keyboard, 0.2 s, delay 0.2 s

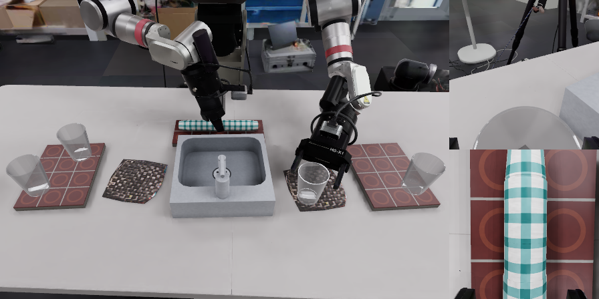R -16 551 694, 31 95 0, 0 0 -100, 61. L 210 521 452, -46 25 -85, -88 0 48, 87. Camera 600, 0 69 72, 100 0 0

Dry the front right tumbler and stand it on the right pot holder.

R> a18 r20 s3 k2 e3 l3 z3 L> a16 r20 w8 e2
